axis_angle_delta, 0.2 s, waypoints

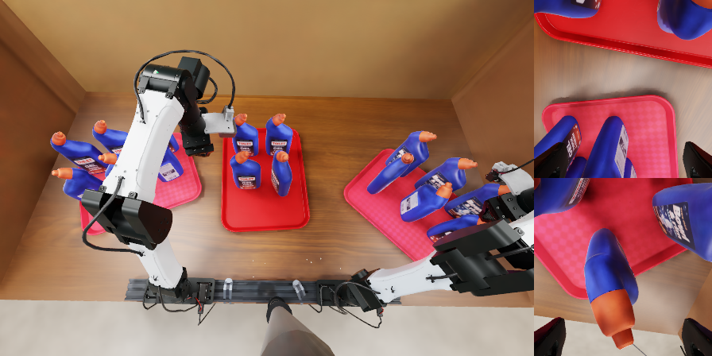R 181 -564 248, 5 -10 -99, 26 -96 11, 72. L 373 179 247, 14 -2 -99, -96 -24 -13, 71. Camera 5 6 811, 42 -1 -91, 1 -100 1

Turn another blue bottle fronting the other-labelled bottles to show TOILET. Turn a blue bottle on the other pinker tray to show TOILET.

right position: 1.7 2.4 0.8; rotation: 0.02 -0.24 -0.97 10.9; gripper: 7.2
left position: 0.1 3.7 0.9; rotation: -0.05 -0.62 0.78 3.3; gripper: 7.2
